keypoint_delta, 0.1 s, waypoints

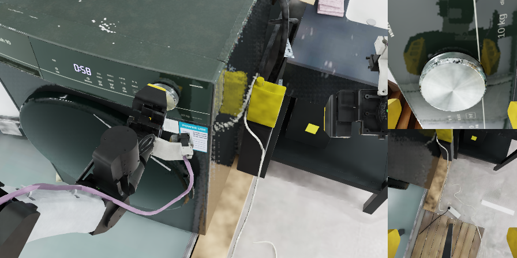R 268 494 344, 3 88 48, 100 0 -5, 94. L -79 629 474, 26 11 96, -20 98 -6, 94. Camera 1417, 0 83 56, 100 0 0

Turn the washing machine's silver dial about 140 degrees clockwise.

L495495475502505499503496500
